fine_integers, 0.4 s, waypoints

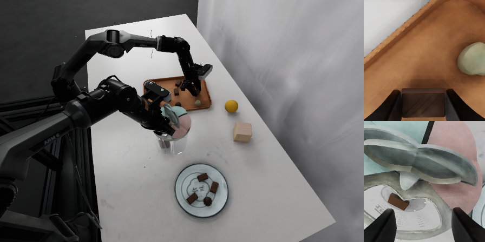R 328 -92 177, 40 11 -91, 52 -85 12, 46. L 549 148 24, 23 -33 -91, -78 -63 3, 34. Camera 282 -425 681, 18 54 -82, 95 -32 0
32803,-9205,17723,29446,8649,6617,4564,54875,14774,2428,26103,-12385,5305,3433

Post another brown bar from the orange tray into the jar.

36378,-17696,18025,30412,1363,5733,4656,43251,9866,12541,28491,-6488,6255,2378
